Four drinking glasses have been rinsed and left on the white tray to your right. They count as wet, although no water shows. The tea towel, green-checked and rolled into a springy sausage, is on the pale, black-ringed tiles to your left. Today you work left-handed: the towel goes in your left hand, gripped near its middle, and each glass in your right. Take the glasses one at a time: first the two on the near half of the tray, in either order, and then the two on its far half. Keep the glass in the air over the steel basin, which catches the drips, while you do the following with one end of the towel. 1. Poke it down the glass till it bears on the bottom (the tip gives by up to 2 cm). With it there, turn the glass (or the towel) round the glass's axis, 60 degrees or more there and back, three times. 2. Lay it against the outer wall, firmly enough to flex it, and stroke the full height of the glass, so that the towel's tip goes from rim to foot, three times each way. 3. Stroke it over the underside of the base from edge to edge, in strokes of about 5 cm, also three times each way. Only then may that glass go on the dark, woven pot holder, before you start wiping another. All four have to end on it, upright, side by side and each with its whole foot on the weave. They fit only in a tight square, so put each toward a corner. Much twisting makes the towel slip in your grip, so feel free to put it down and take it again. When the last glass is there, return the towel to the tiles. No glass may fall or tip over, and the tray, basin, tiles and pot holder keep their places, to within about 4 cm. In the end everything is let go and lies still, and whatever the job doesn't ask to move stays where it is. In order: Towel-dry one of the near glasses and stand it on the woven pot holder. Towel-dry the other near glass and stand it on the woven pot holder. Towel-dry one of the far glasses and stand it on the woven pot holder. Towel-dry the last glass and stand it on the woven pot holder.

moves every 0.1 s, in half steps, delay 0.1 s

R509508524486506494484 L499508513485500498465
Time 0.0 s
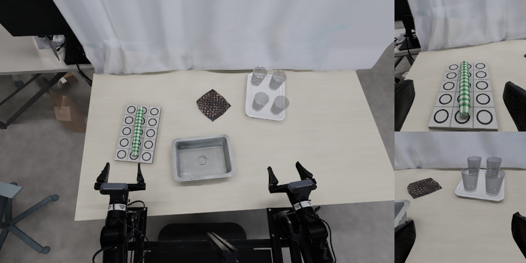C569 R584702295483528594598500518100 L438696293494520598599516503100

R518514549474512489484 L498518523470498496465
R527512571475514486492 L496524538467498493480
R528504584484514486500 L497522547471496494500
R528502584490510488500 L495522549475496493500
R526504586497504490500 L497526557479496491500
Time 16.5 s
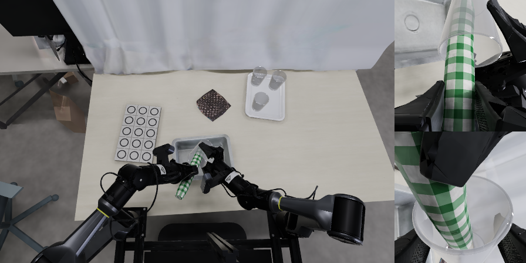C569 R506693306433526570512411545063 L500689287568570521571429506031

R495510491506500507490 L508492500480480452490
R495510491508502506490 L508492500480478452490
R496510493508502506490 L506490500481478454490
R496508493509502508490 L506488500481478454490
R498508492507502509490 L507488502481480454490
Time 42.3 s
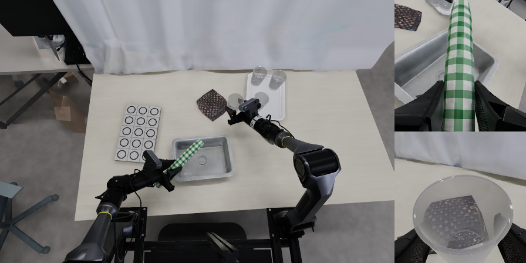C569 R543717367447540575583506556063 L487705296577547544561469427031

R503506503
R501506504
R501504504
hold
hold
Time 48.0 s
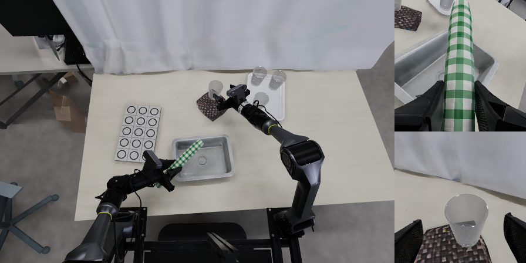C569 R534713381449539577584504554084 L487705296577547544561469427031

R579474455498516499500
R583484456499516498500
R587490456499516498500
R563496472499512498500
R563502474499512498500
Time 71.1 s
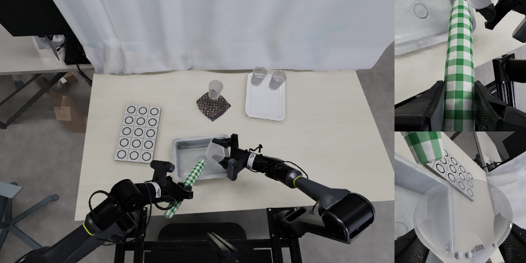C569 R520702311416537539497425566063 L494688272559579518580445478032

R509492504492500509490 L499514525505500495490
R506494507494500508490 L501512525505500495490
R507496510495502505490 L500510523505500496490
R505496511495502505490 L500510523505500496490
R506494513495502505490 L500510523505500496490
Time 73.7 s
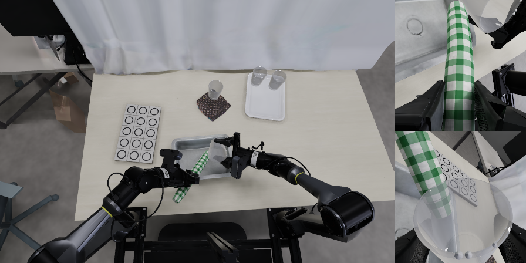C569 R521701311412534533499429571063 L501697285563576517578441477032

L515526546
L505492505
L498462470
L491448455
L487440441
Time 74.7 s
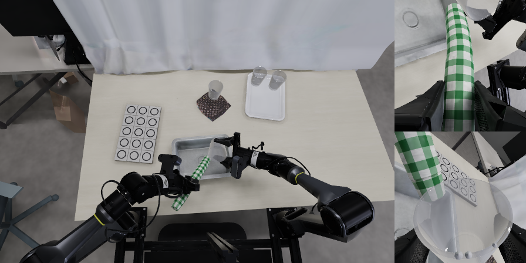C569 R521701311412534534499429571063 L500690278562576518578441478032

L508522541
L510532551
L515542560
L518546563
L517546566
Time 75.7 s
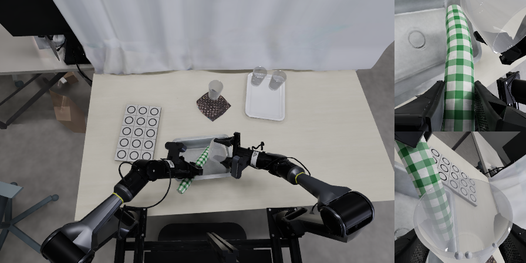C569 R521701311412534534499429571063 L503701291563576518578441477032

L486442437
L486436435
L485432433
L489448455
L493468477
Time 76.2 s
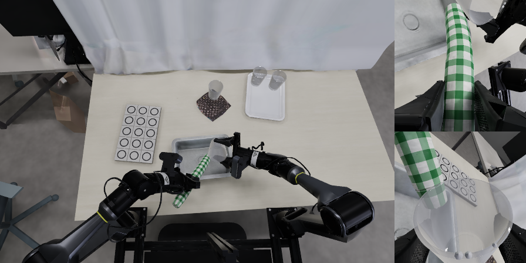C569 R521701311412534534499429571063 L501691279562576518578441478032

L502500514
L508524541
L510532551
L515542560
L516546564
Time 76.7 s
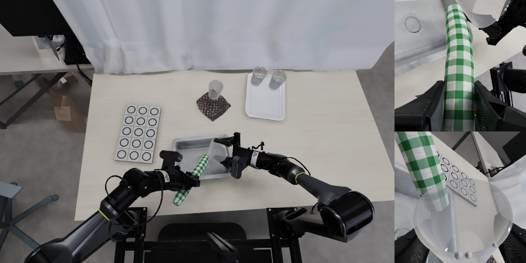C569 R521701311412534534499429571063 L501694283562577517578442477032

L517546566
L513528544
L507510525
L499478488
L493456460
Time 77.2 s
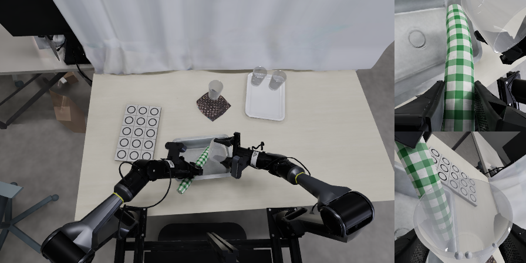C569 R521701311412534534499429571063 L503702292562576517578442477032

L490448449
L486442437
L486436435
L486432435
L489450455
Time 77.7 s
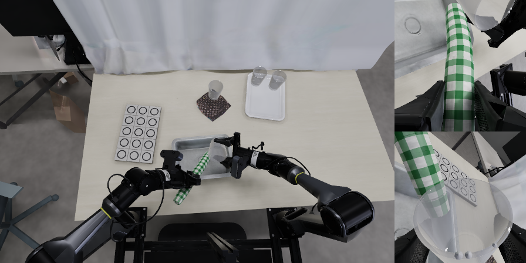C569 R521701311412534534499429571063 L501693281563576518578441478032

L493468477
L502500514
L508522541
L510532551
L515542560
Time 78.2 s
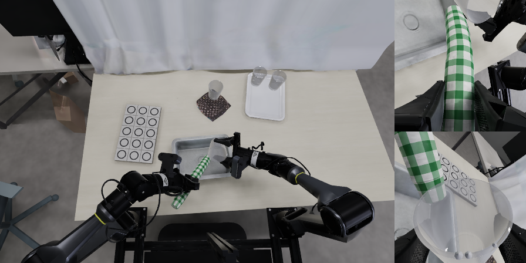C569 R521701311412534534499429571063 L501691281562576518578442477032

L516546564
L517546566
L513528544
L507512525
R496484514500500508490 L477514508
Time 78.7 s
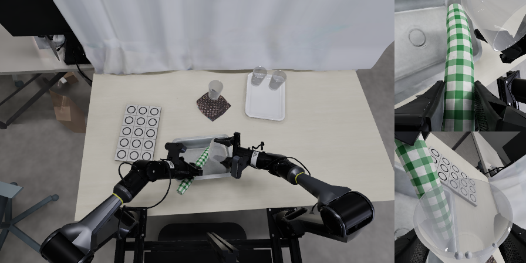C569 R521701311412534534499429571063 L503702291562576517578442477032

R491468527501500516490 L451526503
R488460532502500520490 L444528499
R494470524461512530490 L453516495515510496490
R498484513418524540490 L463506494531520491490
R502492508386532547490 L468500497542524488490
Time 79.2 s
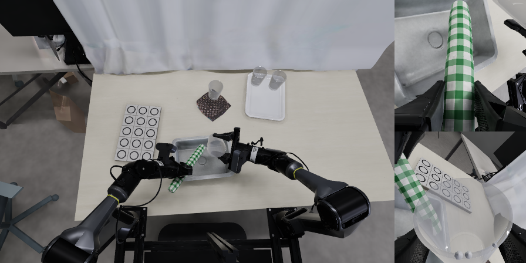C569 R519697315409527533510438577063 L494708293563575520578442474032

R502496506374534548490 L468498499547524489490
R501496504372534549490 L469496500549522490490
R501496504371534549490 L471496500549522490490
R501496504372534549490 L473496499552522492490
R501496504372534549490 L475494499552522492490
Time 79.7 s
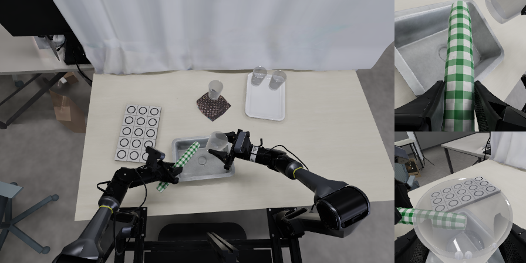C569 R519697315409526533540525588063 L485710295569564534570451449031

R501496502372532549490 L475492501554520491490
R501496502373532551490 L477492500554518491490
R498488509415522539490 L489490499538514493490
R496482516457512525490 L501488498521510494490
R497478519488504516490 L507486496509506493490
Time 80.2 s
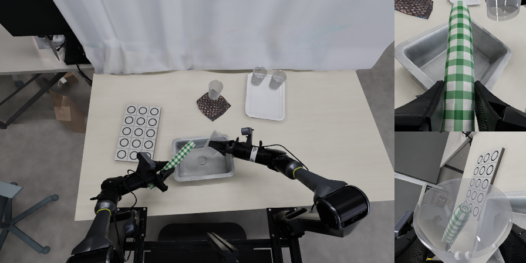C569 R519697315409525533535588531063 L479710296574550545564470429031

R497476519499502513490 L509488495504504493490
R499478517503502510490 L509488495502504493490
R499478517503502510490 L511488495502504493490
R499478517503502510490 L507490496500502494490
R499480517502502508490 L505494496
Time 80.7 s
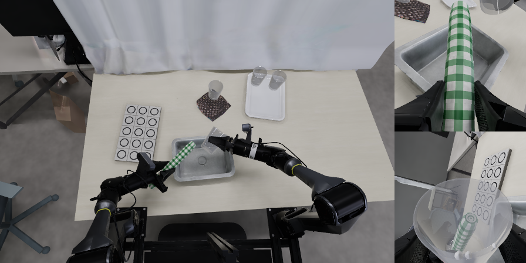C569 R518694317408519533529592528063 L480709295575548545562470427032

R499486513 L501498498
R503490510
R504494507
R504494505
R502494506
R502494506
R502494506
R503496503
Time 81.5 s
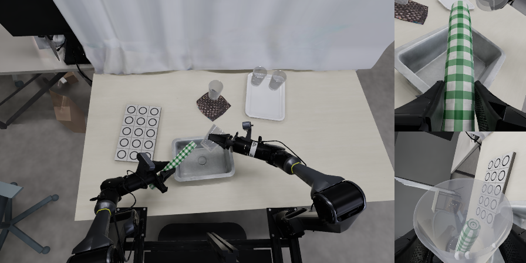C569 R517692319407517534527592528063 L480709295576547545561469427032

hold
hold
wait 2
L522488490502500499490
L545474481503500497490
L543474490
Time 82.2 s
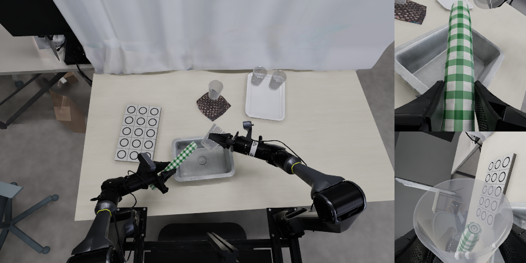C569 R518692319407516534527592528063 L482708294577547544560469426031

L529478508499494498490
L528478496498494499490
L538468479
L543464461
L541464453501494498490
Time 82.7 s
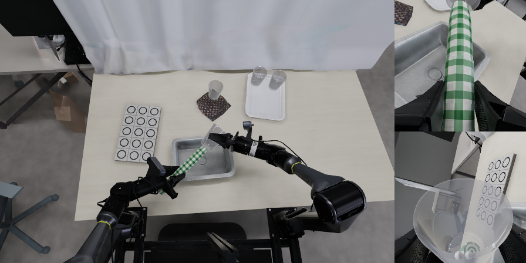C569 R518692319407516534527592528063 L491705289578547542559468426031

L524470474501492498490
L509476495503490497490
L486486533506492498490
L470500556506496500490
L458510566506500498490
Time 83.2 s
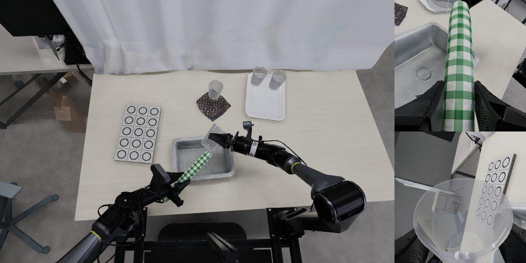C569 R518692319407516534527592528063 L493702285576547545562468428032

L455514563506504498490
L468506542506504498490
L484500523506504498490
L497496511504504501490
L517484487
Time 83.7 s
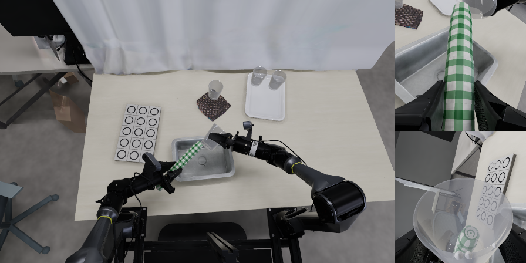C569 R518692319408516534527592528063 L487706294577545545562467429031

L536474467
L544468450
L543466446
L526472468501492498490
L510480493504490499490
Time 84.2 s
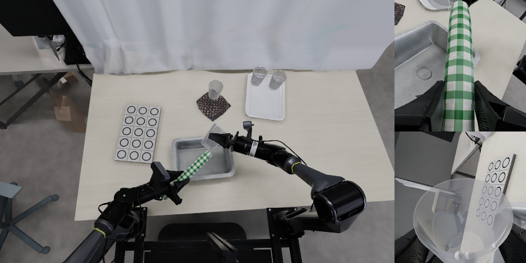C569 R518692319408516534527592528063 L494703284578547541559467426031

L502482506506492498490
L485492533504494499490
L470500556503496497490
L458508564
L457514560506504498490
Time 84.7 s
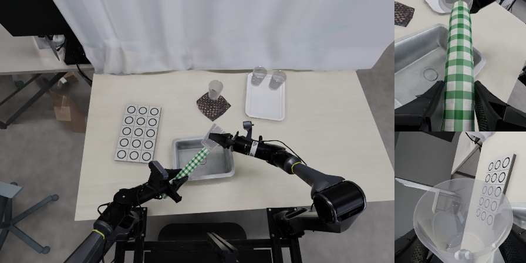C569 R518692319408516534527592528063 L491703288576547546563468429031

L470510542506504498490
L484502523506504500490
L494496510504504501490
L517484487
L536476467
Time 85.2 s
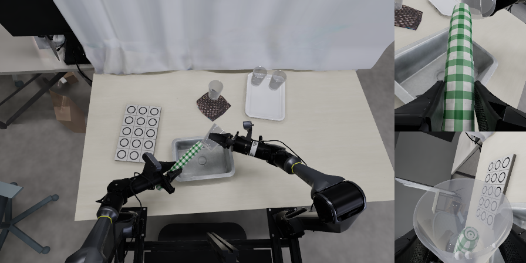C569 R518692319408516534527592528063 L487705294577545545561468428031

L544472450
L542468444
L526474466501492498490
L508480491501490498490
L500484506504492499490
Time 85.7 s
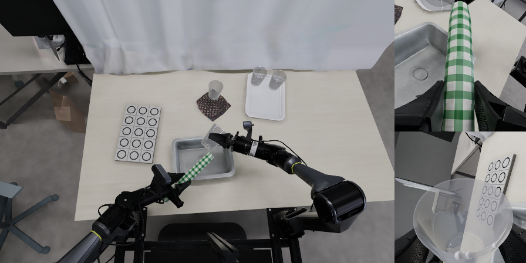C569 R518692319408516534527592528063 L495702283578546542559468426031

L487494529
L479498543
L477500544506500500490
L481502535506504498490
L482502530
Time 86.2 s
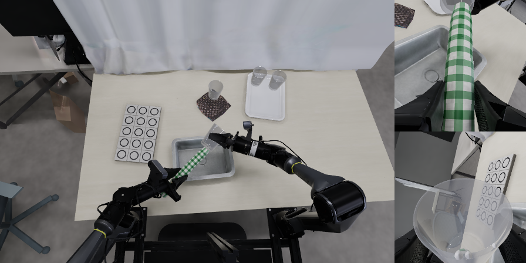C569 R518692319408516534527592528063 L491703288576546545562468428031

L484502525
L487502520
L488504518
L488504518
L488504516
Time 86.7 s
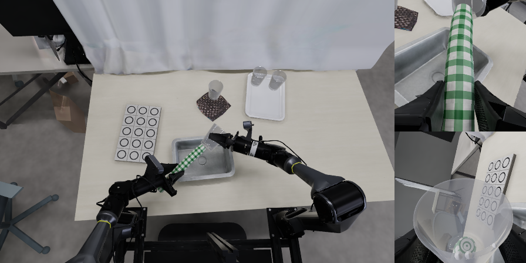C569 R518692319408516534527592528063 L488704292577545545561469427031

L488502516
L493502512
L496500507
L498498507
L499498504
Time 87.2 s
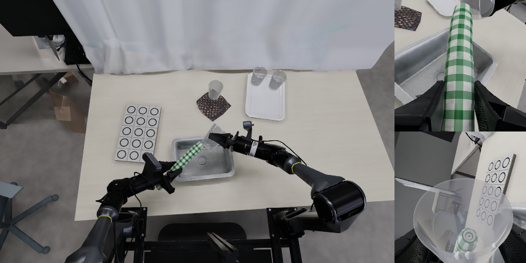C569 R518692319408516534527592528063 L487705294577545545561468428031

L499498504
L499498504
L501496504
L501496504
L501496504
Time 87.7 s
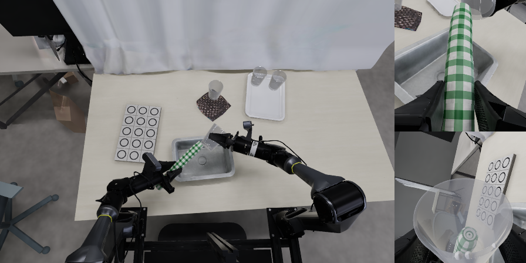C569 R518692319408516534527592528063 L487705295577545545561468427031

hold
hold
hold
R512494521503510489490 L486504479488494508490
R524488541508520477490 L473506458477490515490
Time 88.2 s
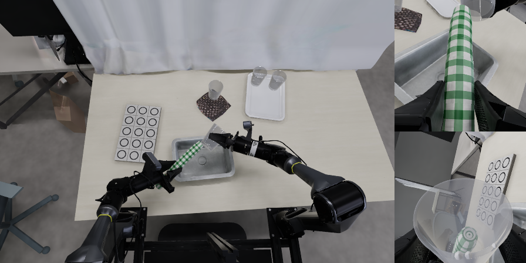C569 R518692320408516535527592528064 L486705295577545545561468427031

R524496562507526465490 L476492446469486515490
R517508574505528459490 L486476444468486511490
R503524576501528458490 L498460451465486508490
R492532575500528456490 L507452452465486508490
R485542573500528456490 L512448455463486508490
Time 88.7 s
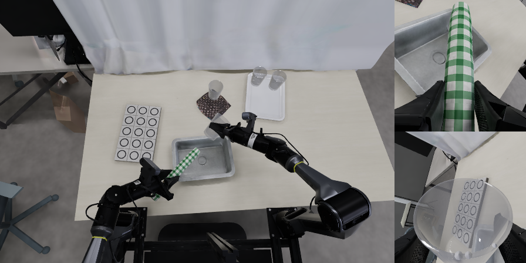C569 R520692331420534549551582527064 L484700285570560539568461438031

R483548571500530454490 L512446461465484508490
R483552571501530454490 L513444465467480507490
R483548571502532456490 L514444467467478509490
R485546571506532457490 L515442467468474511490
R487544570509534458490 L514444469468472513490
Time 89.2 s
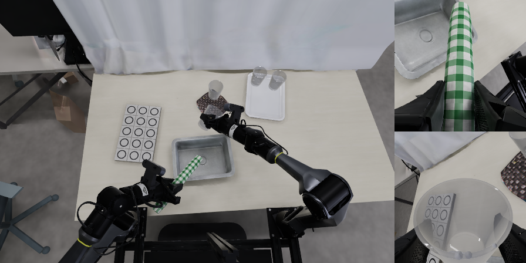C569 R515700344442554562576562517064 L488688275563573528576452456031

R489542570511536459490 L515442471471468516490
R489540572516536460490 L517440470474464518490
R493536571518536460490 L510460483485472513490
R495534570518536462490 L503482497493482506490
R503534570520538461490 L499498504501492502490
